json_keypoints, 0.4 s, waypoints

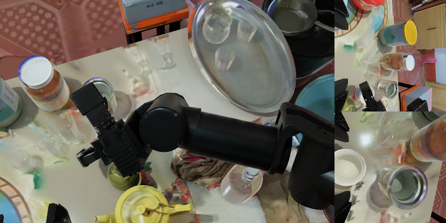R 487 57 49, 40 11 -91, 23 -97 -1, 82. L 367 229 207, 79 -11 -61, -15 -99 -2, 82. Camera 188 25 977, 31 -12 -94, -36 -93 0
{"right": {"points": [439.0, 44.5, 158.0, 475.5, 106.9, 49.5, 499.5, 7.6, 48.6]}, "left": {"points": [272.7, 242.3, 279.6, 359.3, 178.5, 205.8, 374.8, 279.7, 207.5]}}

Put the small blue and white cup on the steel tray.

{"right": {"points": [441.6, 44.0, 152.4, 482.3, 89.9, 43.6, 498.8, 22.4, 43.5]}}
